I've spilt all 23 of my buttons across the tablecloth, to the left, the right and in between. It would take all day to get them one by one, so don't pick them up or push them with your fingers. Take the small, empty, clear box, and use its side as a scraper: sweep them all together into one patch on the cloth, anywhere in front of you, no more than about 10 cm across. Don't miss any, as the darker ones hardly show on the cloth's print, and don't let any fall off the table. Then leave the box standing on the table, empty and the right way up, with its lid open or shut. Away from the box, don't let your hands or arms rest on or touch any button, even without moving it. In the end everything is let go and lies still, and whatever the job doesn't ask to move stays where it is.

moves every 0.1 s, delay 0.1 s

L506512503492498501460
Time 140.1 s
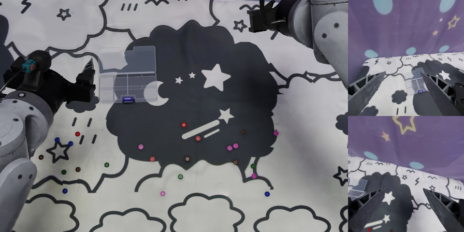C573 R550666352491583555598498518079e602619252 L456665328516557580598499482079e413650211

L512525505484497502460
L519527508482497500460e500496548
L516526509483497502476
L513526510483497504489
L517526509482497503500e510491548
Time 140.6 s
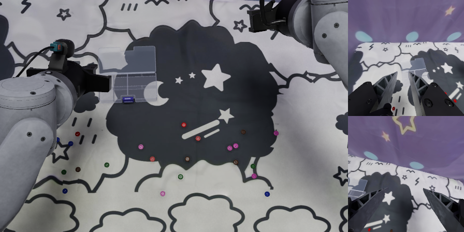C573 R550666352491583555598498518079e602619252 L462678329510578562599496489024e416650227

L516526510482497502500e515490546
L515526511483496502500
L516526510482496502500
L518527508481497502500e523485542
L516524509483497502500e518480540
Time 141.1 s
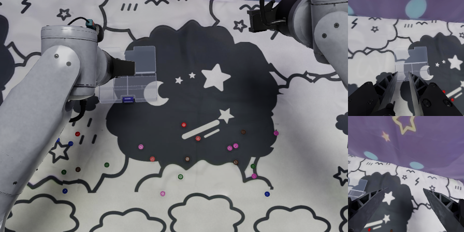C573 R550666352491583555598498518079e602619252 L470693332504595532600496497023e426647247

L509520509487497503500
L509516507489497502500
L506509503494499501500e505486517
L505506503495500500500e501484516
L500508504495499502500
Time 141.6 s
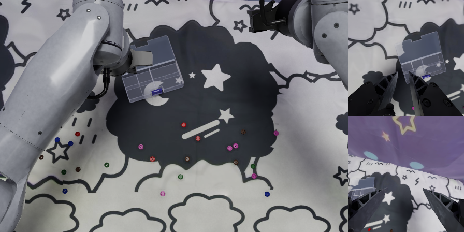C573 R550666352491583555598498518079e602619252 L476702335502599513600498501023e433639261

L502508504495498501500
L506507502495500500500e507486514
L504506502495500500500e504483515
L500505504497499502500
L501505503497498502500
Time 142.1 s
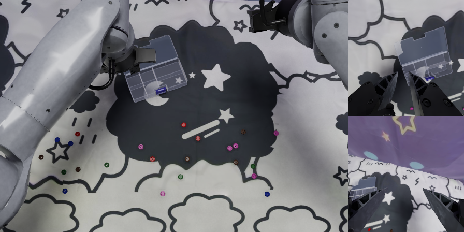C573 R550666352491583555598498518079e602619252 L477706336501600504600499502023e436633267

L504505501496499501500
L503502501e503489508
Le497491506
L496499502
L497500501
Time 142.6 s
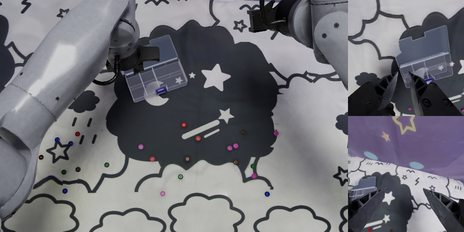C573 R550666352491583555598498518079e602619252 L478707336500600500600500503023e440629271

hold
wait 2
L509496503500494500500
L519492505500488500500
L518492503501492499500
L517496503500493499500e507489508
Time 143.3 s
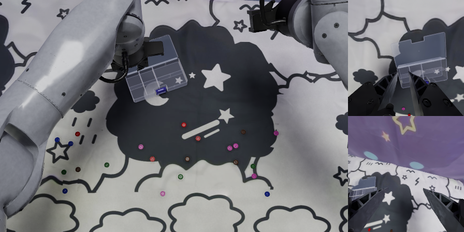C573 R550666352491583555598498518079e602619252 L482706337500600500599500513023e442628272

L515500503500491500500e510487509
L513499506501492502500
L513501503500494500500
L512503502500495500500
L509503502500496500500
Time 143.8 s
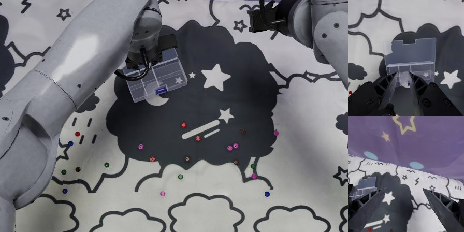C573 R550666352491583555598498518079e602619252 L488706339500600500596500527023e447625274

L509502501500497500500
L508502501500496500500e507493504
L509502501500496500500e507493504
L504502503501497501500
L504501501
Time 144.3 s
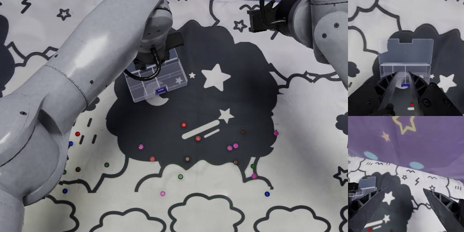C573 R550666352491583555598498518079e602619252 L492707340500600500594500534023e451623276

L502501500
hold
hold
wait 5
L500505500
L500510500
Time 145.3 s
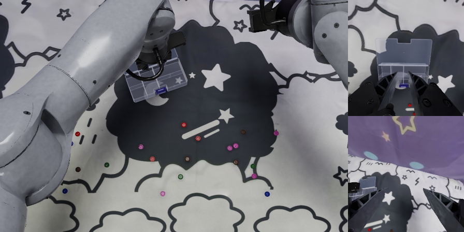C573 R550666352491583555598498518079e602619252 L493708340500600501594500535023e453623276

L500515499
L500516498
L500510498499501500477
L500503498499501500477
L500500500500501500490
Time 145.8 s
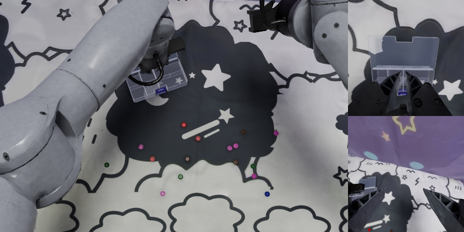C573 R550666352491583555598498518079e602619252 L493713340500600500594500535006e456624275

hold
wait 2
L500493500
L500487500
L491487492500508500499
L481490483500515500499
